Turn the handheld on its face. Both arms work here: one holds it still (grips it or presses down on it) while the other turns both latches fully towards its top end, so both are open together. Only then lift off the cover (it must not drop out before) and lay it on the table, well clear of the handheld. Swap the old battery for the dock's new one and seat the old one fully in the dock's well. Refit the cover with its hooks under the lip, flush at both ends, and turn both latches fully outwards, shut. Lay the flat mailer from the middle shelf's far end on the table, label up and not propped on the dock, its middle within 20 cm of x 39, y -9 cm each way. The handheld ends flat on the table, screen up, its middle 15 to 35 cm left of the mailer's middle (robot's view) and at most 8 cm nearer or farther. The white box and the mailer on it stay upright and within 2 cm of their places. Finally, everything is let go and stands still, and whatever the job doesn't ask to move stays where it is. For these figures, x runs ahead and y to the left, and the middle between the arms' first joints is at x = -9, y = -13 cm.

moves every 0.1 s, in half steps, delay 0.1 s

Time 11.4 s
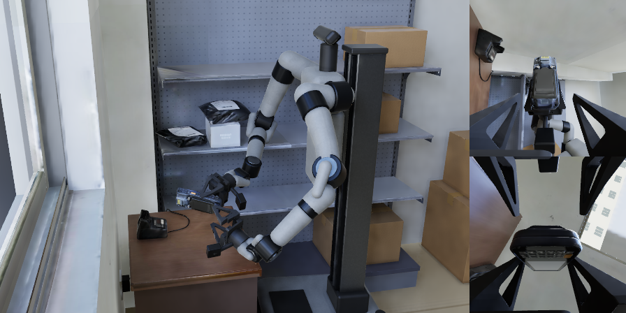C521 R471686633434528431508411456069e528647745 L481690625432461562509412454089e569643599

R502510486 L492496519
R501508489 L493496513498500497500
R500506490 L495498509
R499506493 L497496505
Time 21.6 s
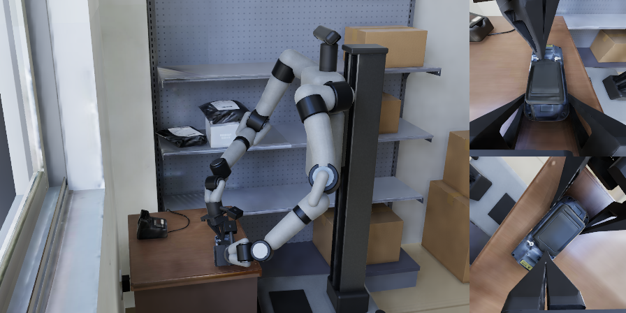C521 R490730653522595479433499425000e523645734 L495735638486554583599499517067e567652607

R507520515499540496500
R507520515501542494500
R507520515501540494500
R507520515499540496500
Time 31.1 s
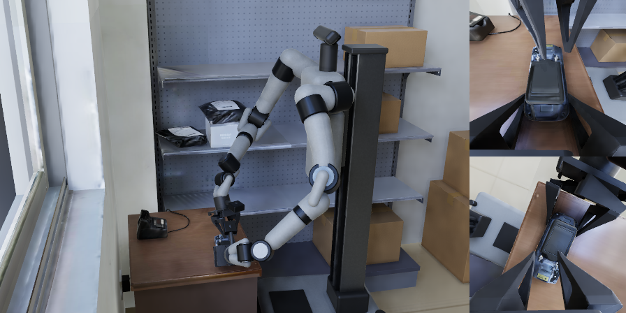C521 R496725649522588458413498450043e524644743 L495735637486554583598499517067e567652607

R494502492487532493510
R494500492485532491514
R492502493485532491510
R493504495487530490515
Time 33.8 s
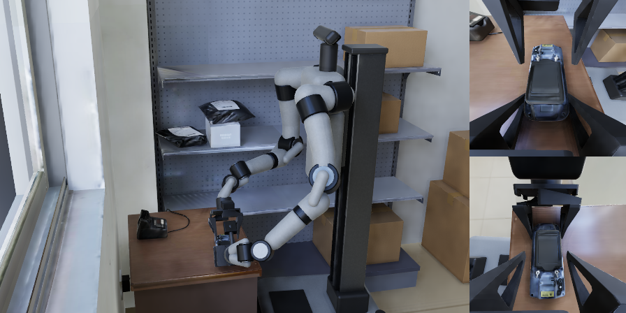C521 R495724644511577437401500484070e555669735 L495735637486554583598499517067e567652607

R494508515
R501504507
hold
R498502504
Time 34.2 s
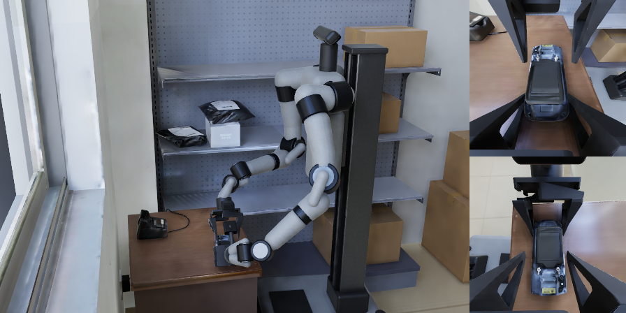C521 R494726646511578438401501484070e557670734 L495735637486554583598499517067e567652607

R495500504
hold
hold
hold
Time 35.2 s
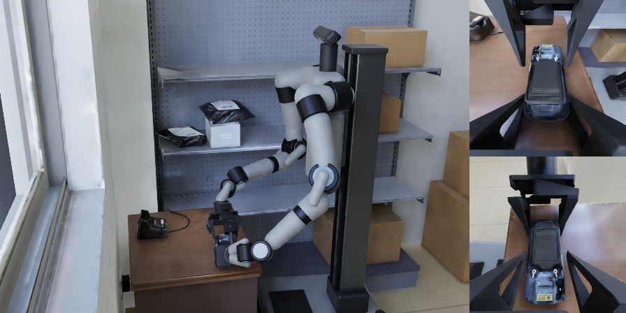C521 R493729646513571430401501483070e558671733 L495735637486554583598499517067e567652607

R496508495
R497506500500502500492
R496504501500502500492
R496502501500502500485
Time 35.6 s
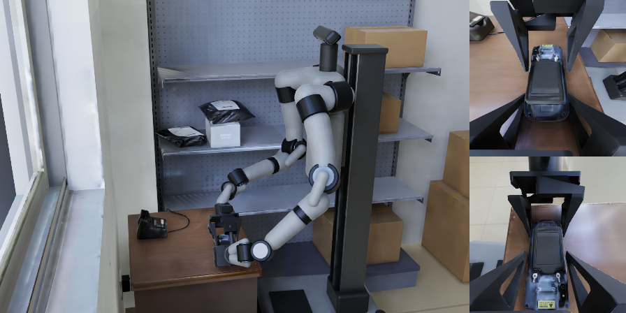C521 R494730645513570430401502483063e558671732 L495735637486554583598499517067e567652607

R497502500500502500485
R497502500500502500485
R497502500500502500485
R497500500500502500492
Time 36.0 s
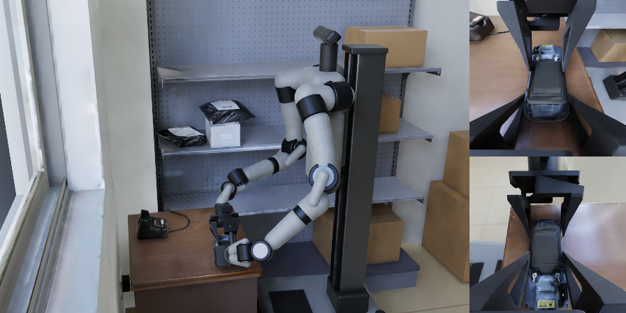C521 R493730645513570430401501483054e558671732 L495735637486554583598499517067e567652607

R497500500500502500492
R502498493500500500492
R507496487
R505494491503500500490
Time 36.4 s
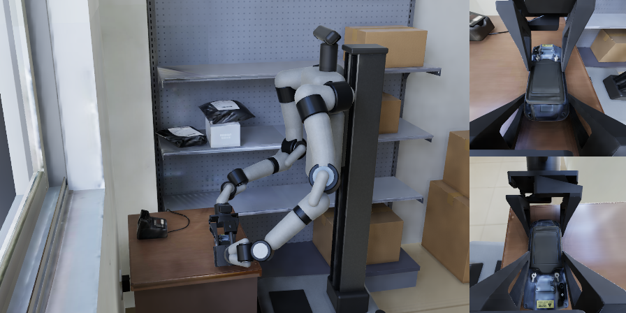C521 R493730645512570430401502484054e558671732 L495735637486554583598499517067e567652607

R507494492507500502490
R507490492512498503490
R507486492518498504490
R505486493521498504490
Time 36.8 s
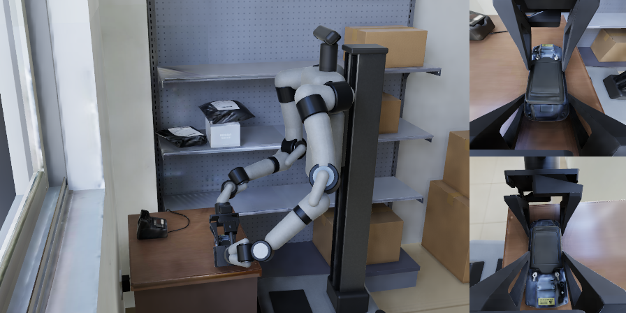C521 R493729644510576436401501486054e557670731 L495735637486554583598499518067e567652607

R502486496524498504490
R499490506515498503490
R495496517508498501490
R498496514
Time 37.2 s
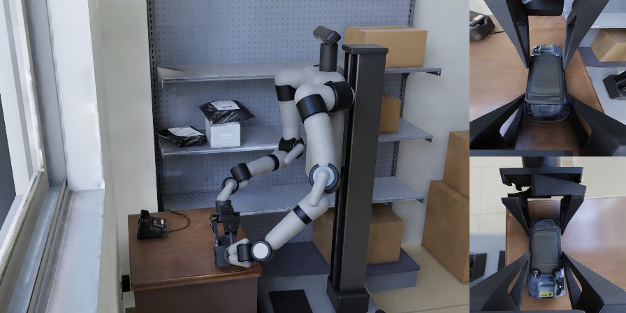C521 R493728645509583445401500485054e555669731 L495735637486554583598499518067e567652607

R502494509
R502492503
R501488502
R500482500
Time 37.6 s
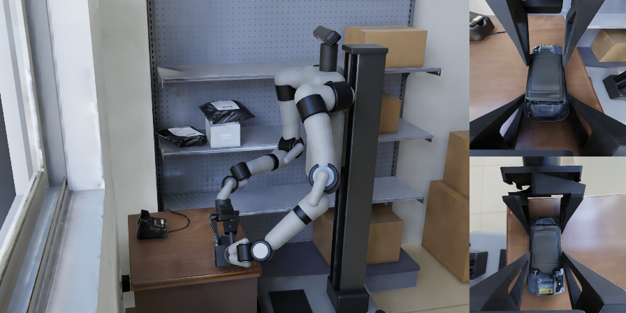C521 R493727646509583445401501485054e555669732 L495735637486554583598499517067e567652607

R500478500
R497464512492502499490
R497454525485504497490
R491476550488516497490
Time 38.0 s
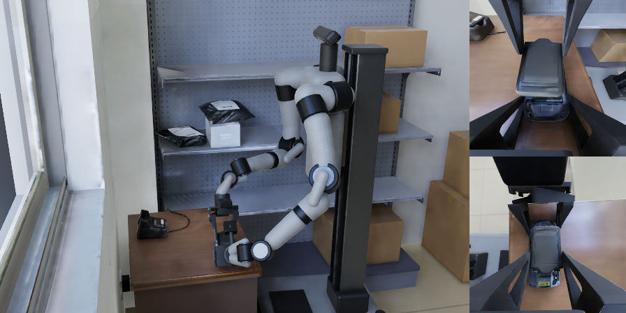C521 R491719647507580440401499488054e557670734 L495735637486554583598499517067e567652607

R489506567493524498490
R496516556496520498490
R490516556497522500490
R483510559494528502490
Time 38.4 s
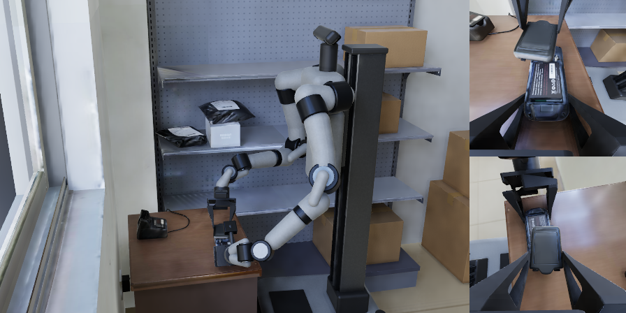C521 R488720659498577437400500502054e564671739 L495735637486554583598499517067e567652607

R484508554496524501490
R492514555496522498490
R486510560494526499490
R484508554496524501490
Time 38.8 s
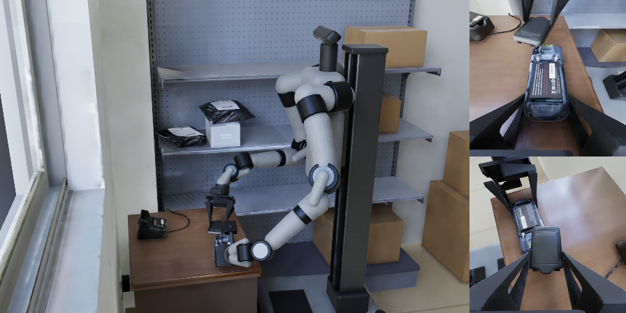C521 R483722671485575436402499522054e571673740 L495735637486554583598499517067e567652607

R488510550496522501490
R483508556493526501490
R482506552496524501490
R485504545496522501490
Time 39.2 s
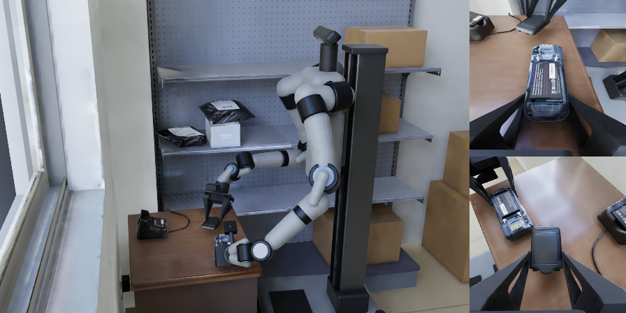C521 R479725683474574438408500538054e576673739 L495735637486554583598499517068e567652607

R483502549494524502490
R480506556497524502490
R490514536496518501490
R491516525496514501490
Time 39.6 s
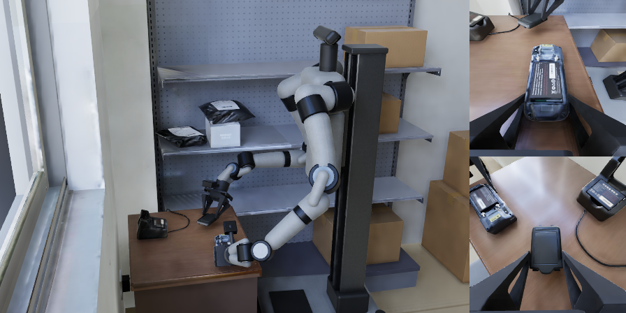C521 R475726691464571440414500552054e579674737 L495735637486554583598499517068e567652607

R494520528497512500490
R500516516497506500490
R501516504
R502518499
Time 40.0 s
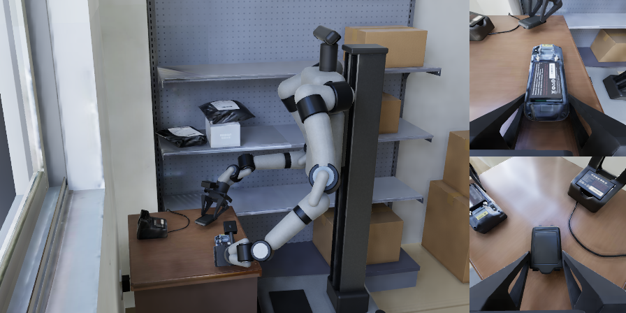C521 R474729695461570441417501556054e580674736 L495735637486554583598499517068e567652607

R501518502
R498512501
R496510501
R496508501
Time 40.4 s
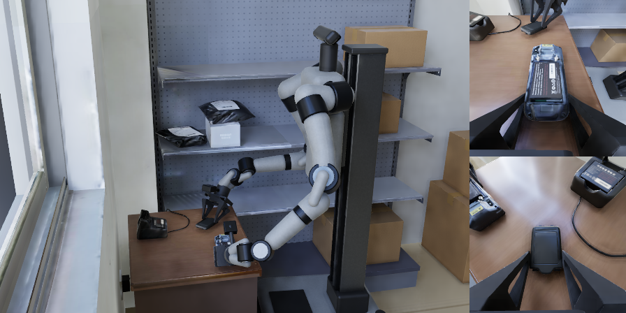C521 R475733695461571441417502556054e580674735 L495735637486554583598499517068e567652607

R496506501
R496508501
R498506501
R497500502501500502518
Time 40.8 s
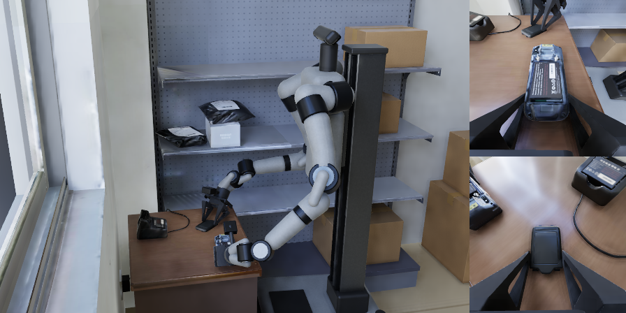C521 R474735695461570441417502556054e579674735 L495735637486554583598499517068e567652607

R500500503501500502518
R500500503500500500513
hold
hold
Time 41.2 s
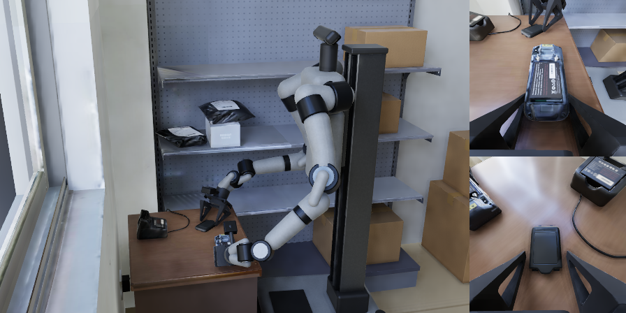C521 R474735695460570441418501557070e579674735 L495735637486554583598499517068e567652607

hold
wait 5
R503474498 L493494501
R506450498 L488488501
R484436490510492503500 L490488500500500500514
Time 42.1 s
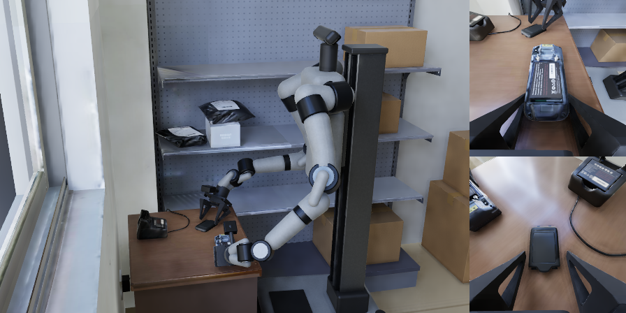C521 R473729696459569441418500558070e578674736 L494735637486554583598499517068e567652607

R471448479518482504500 L494490502
R466460483515484506500 L492492499501500502496
R453470486519484508500 L494494499500500500513
R452486477525478506500 L496492501501500502519
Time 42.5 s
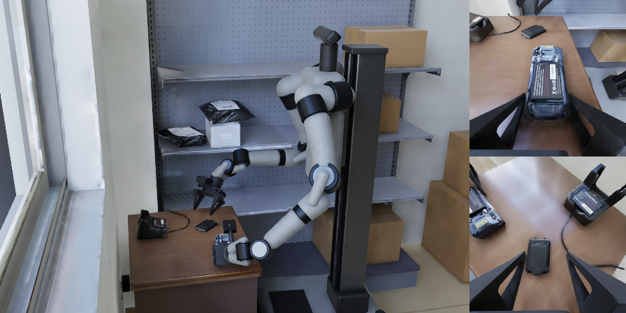C521 R467722693462575446413491549070e571673739 L494734638487554583599499517075e568651606

R442486472529472508495 L497470500500500500515
R434478478530474509495 L500446500
R435476475530474509495 L498452497484500500496
R437476471529474508500 L499472496472498497500
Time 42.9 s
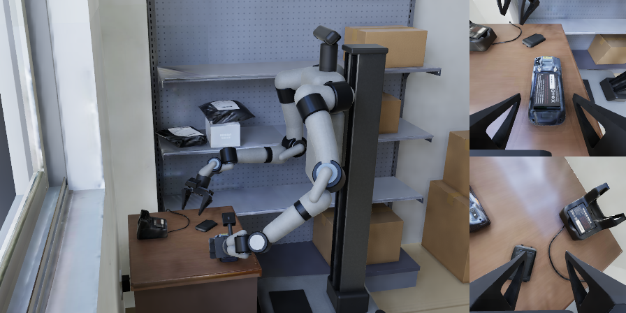C521 R456720688468584456407479529065e555669740 L493726639486556581599499517088e570646601

R437478471529474508500 L502488503465500494491
R434474468527472509500 L500496503462502494494
R435474469529472511495 L494496502462502497491
R437474471529474511495 L491494505462502497494
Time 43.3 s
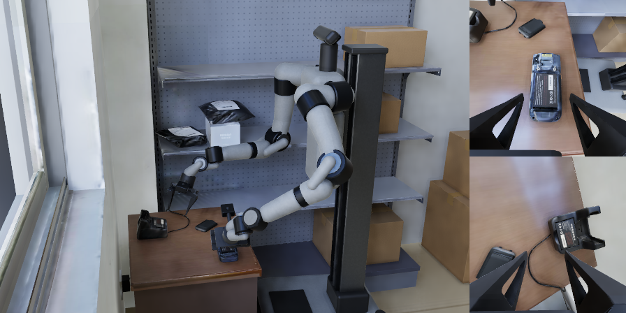C521 R443717684470590468405470507062e539662739 L494726641491575565599498517077e572638595

R463482478517484505500 L492494503477502500500
R468494482512488503500 L491492505480500500494
R466510486514486505500 L497500502473500498494
R469514489512488503500 L493492513476502499500
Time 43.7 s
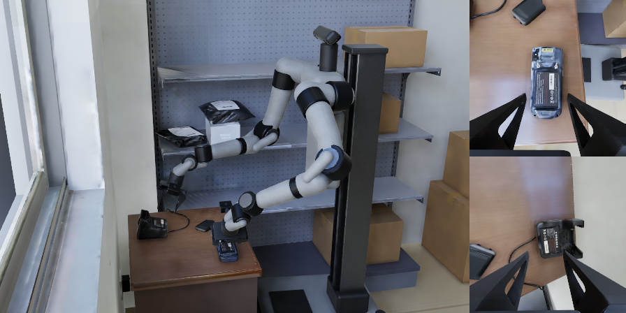C521 R436718681471593476405469493059e529655734 L495726642494587550599497517067e570634594

R472504487507494505500 L489492509480500500495
R475504491502498506500 L489494506483500501495
R486512495 L492494509487502500500
R492514499 L493494508490502500500
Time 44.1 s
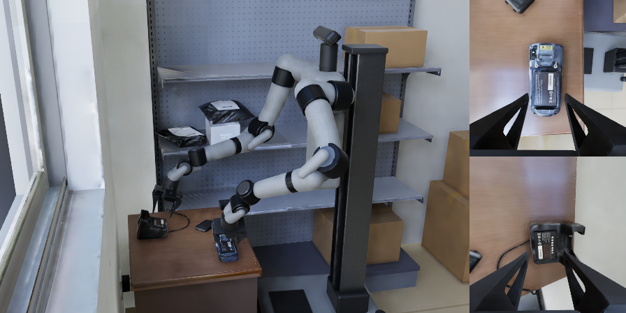C521 R432721679471593477406468489059e525651730 L494726643495592538598498517062e568633594

R490510497 L492494506491502502500
R489504496 L495496507491500502500
R491500495 L497496505494500499500
R493498498 L495496509486502498494
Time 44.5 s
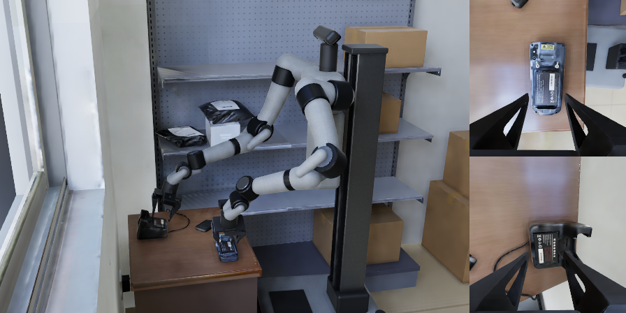C521 R432723679471593477406468489059e524650728 L494726643495594533598499518062e566634595

R494496499 L493496508475502497494
R494496499 L492492519479502499500
R494496499 L490488516491502502500
R494496499 L492492503
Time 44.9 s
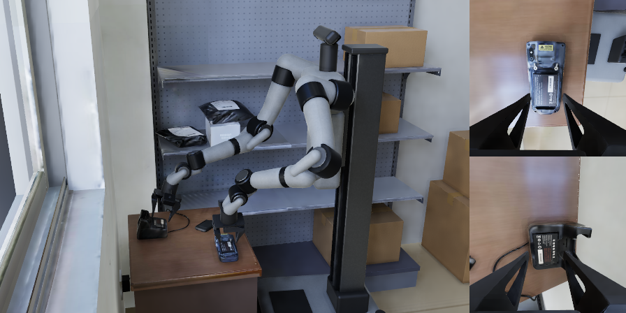C521 R431723679470593478406467489059e524650728 L493726645497598521599500517055e564634597

R497496500 L496496501
hold
hold
hold
R500508500500498500500 L499508496
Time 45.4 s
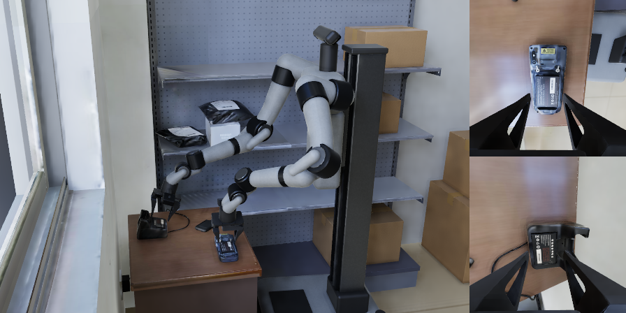C521 R431723679470593478406467489059e524650728 L493725645496598521599500517055e563635597

R500514500 L501516494
R502518503502498499500 L503522495
R500508500 L504514502
R496504498 L504512505502502499500
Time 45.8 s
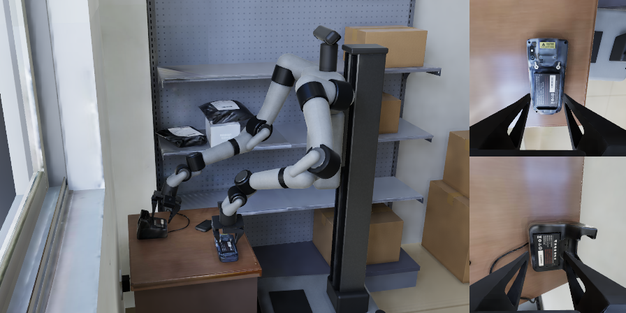C521 R431726679471593478406467487059e523649727 L494728644498598520599499517055e563635597

R493506498 L500512503
R496508498 L498512504
R499510498 L499512506
R495508497 L499512506
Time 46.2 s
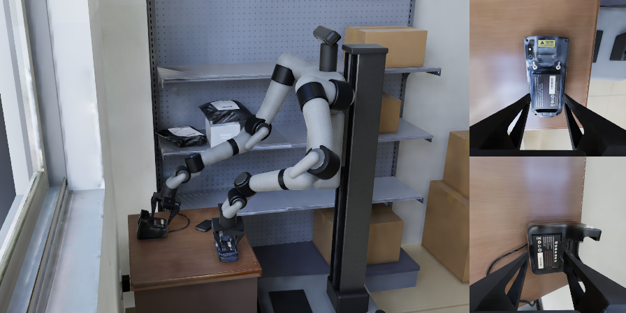C521 R430727679470593478406467487059e522648725 L493730644498598520599499516055e563636598

R495508497 L500512503
R498502497 L500508503
R499496496 L498504504
L499502506
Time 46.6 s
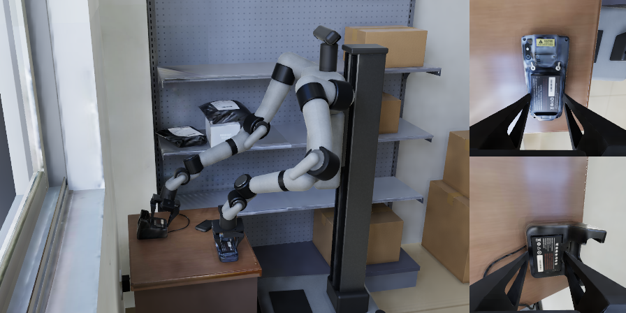C521 R430728679470593478406467488059e521646724 L494731644498598520599498516055e563637598

L500502503
hold
L500502503
hold
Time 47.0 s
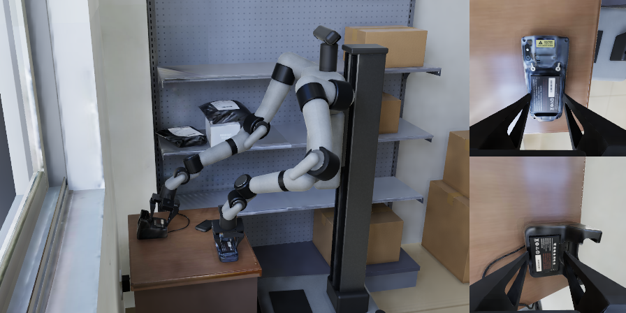C521 R429728679470593478407467488059e521646724 L494731644498598520599498516055e563637598

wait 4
R501504502 L496500501
R504508502 L492498503
R505508503500500500492 L495498504500500500492
R504506502500500500492 L498498501500500500492
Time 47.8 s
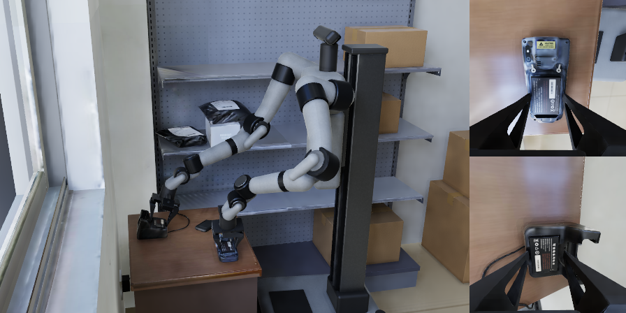C521 R430728679470593478407466487056e521646724 L493732645498598521599499516052e563638599

R504506502500500500485 L499498498500500500485
R501504502500500500485 L500500497500500500485
R501504502500500500485 L500500497500500500485
R501502502500500500485 L500498497500500500492
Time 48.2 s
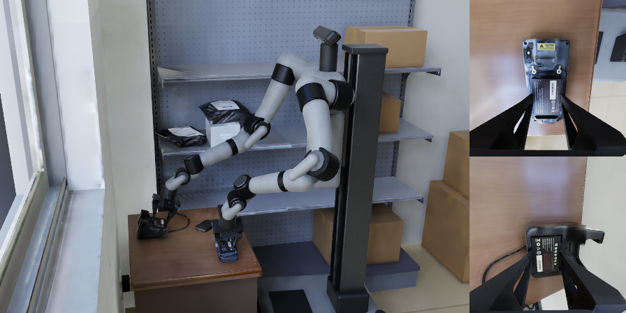C521 R430728679470593478407466487046e521647724 L493732645498598521599499516045e563638599

R500502500500500500492 L499498498500500500492
R501504502500500500492 L498498501500500500492
R504496502500500500492 L502490503
R505490503 L505482503
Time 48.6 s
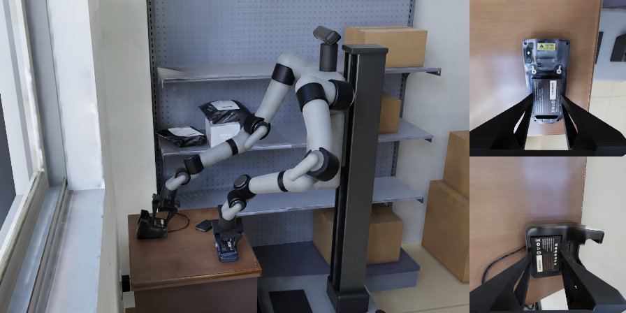C521 R430728679469592477407465487045e521647725 L493731645498598521599499516045e563637598

R507484505 L502468503
R507482505 L502460499
R514466505 L488450479
R519452505 L479444458
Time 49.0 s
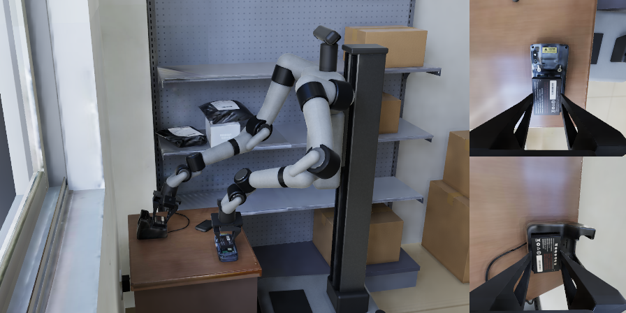C521 R431723679469592477407465487045e524651729 L492724645497598521599500515045e563633596

R537458492499500496490 L469462438
R554474481501502492490 L463476433
R563488473501500492490 L475494439
R562498472501500492490 L480496445
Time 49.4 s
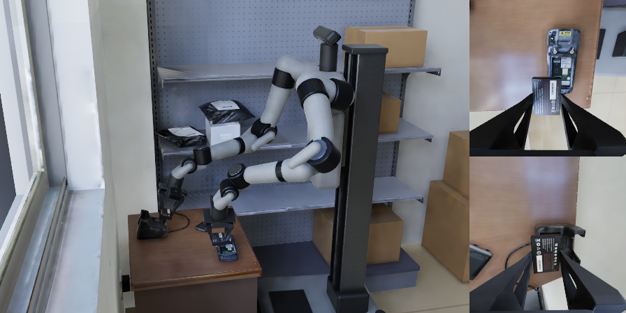C521 R440716675472593477406468487045e529655734 L485718633496598520599501515045e562628594

R560502473501500492490 L474492447
R565506467503500490490 L467488445
R566504461503500490490 L467488445
R563502461501500492490 L471490447
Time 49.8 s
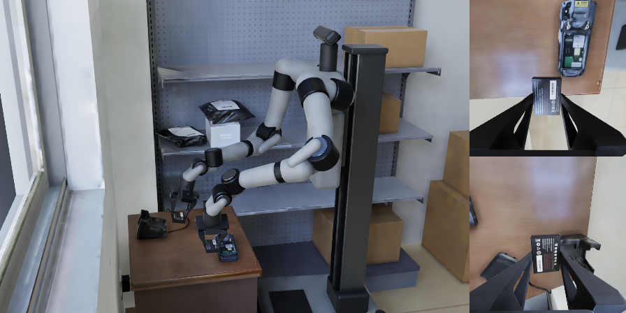C521 R453717669477595478405473486045e534658734 L480717619497598519599500516045e561627593

R560498460499500493490 L470490452
R539498472 L479494473
R539498472501502494490 L479492470
R551498468502502493490 L473492463
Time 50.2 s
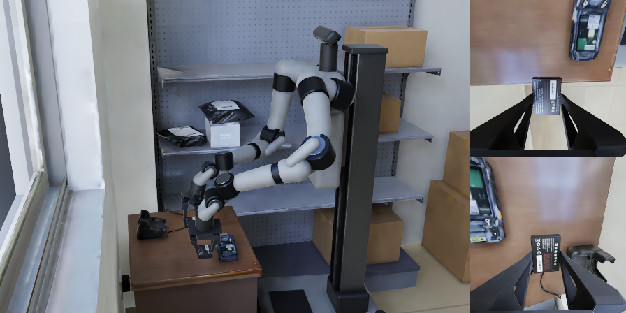C521 R462718664480596480404477486045e537660733 L475716612497598521599499516045e558627594

R565496454501498492490 L467490445
R567498455498500491490 L468488449
R560500460499502493490 L472490461
R564500458501500492490 L475492469
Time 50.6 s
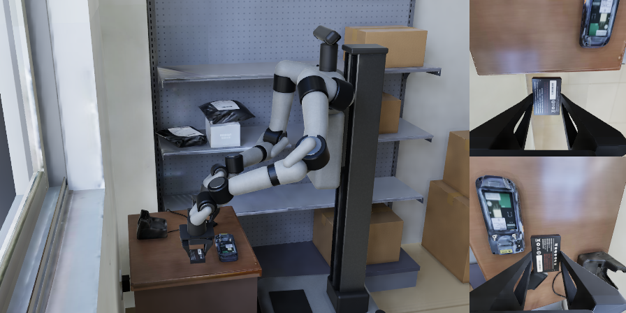C521 R475719655484597480403481486045e540661730 L469714601497598520599500516045e555627596

R565500457500500490490 L485494481
R563502461500500490490 L492496496
R562506466501500492490 L498498507
R541504478501500494490 L499498506
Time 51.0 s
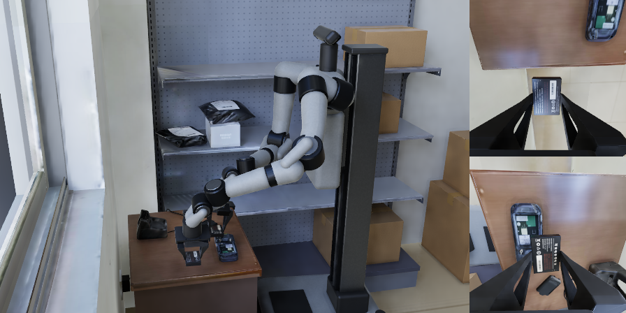C521 R488719647489597480402486485045e542662726 L468714598497598521599500517045e553628597

R529510482501502494490
R526518485
R529518482501500494490
R523512484
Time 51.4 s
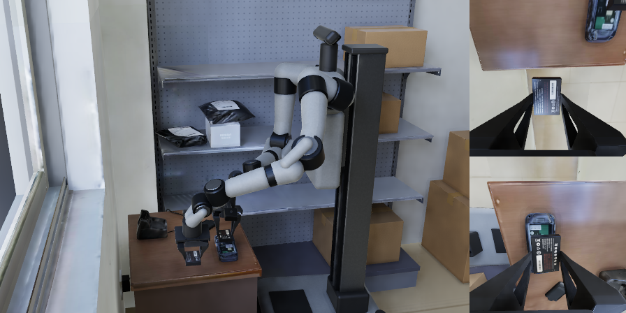C521 R494723644493598481402490485045e544663724 L468714598497598521599500516045e553628597

R507510492
R501512494
R500514497
R500512497
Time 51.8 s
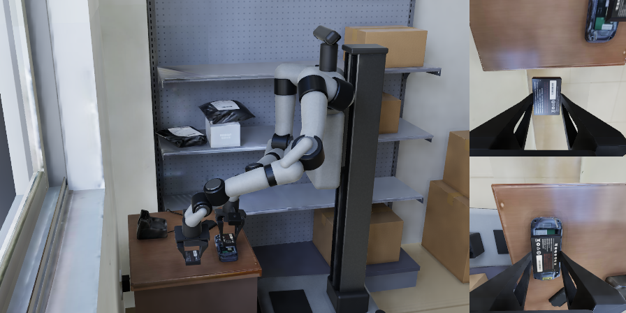C521 R495725643493598481402490484045e546664722 L467713598497598521599500516045e553628597

R497508500
R499508498
R499510498
R499510498
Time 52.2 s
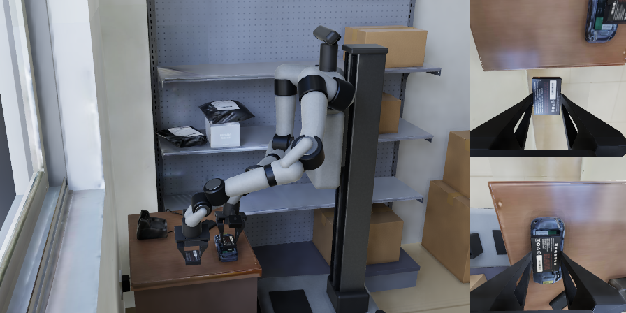C521 R495728643493598481402490485045e547664722 L467713598497598521599500516045e553628597

R498504497
R498500497
R498498497
hold
